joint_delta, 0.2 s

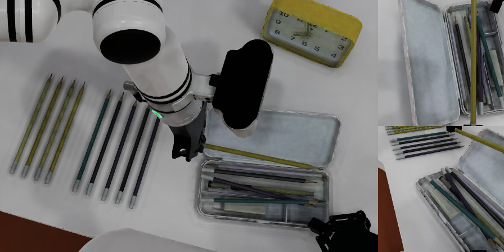R joints 22 72 -171 -80 -163 25 203, 249 -151 25, 29 69 -67, 92 -39 0, 0. L joints -66 -86 -33 -86 97 -63 24, 309 48 94, -1 -20 -98, -100 2 1, 6. Camera 109 9 752, 32 8 -94, 25 -97 0

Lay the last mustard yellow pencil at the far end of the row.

L501504502490506500476496
